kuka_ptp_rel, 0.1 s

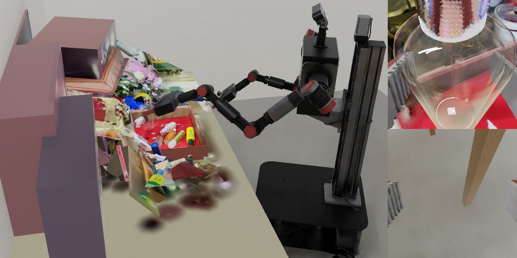R joints 112 -77 -87 -76 18 52 -9, 609 -399 -140, 74 1 -67, 1 -100 1, 70. L joints -134 -92 109 -77 9 58 -21, 815 337 161, 90 -2 -44, -3 -100 0, 52. Torso joints 397. Base. Camera 185 2302 1212, 18 -85 -49, -98 -20 0

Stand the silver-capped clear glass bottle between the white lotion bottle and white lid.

L: PTP_REL {A1 0.06, A2 -0.09, A3 0.07, A4 1.07, A5 -0.07, A6 -1.17, A7 -0.05}
L: GRIP(11.4)
